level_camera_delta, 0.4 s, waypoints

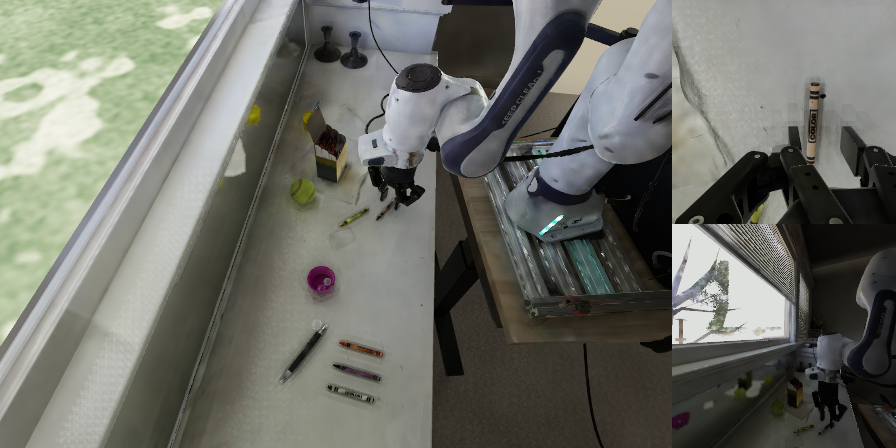R 131 687 489, 0 100 1, 78 1 -63, 38. Camera 721, 0 85 52, 100 0 0

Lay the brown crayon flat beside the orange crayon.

R495515498499502500501
